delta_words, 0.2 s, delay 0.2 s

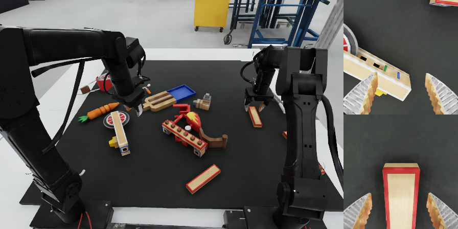R 368 534 656, 0 100 -1, 100 0 -8, 53. L -138 403 494, 9 99 13, 80 1 -60, 48. Camera 566, -1 66 76, 100 1 0

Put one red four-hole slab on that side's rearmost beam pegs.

R down 14 away 2 tipaway 1 cw 1
